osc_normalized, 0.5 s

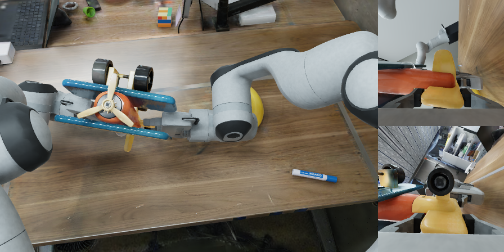R 527 93 145, 10 99 9, 44 4 -90, 57. L 551 167 147, -44 -89 11, 31 -27 -91, 58. Camera 5 57 882, 56 -8 -82, -14 -99 0

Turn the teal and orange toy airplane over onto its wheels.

[-0.121, 0.167, -0.013, 0.166, 0.510, -0.117, -0.19, -0.109, 0.161, -0.013, 0.163, 0.525, 0.031, -0.21]
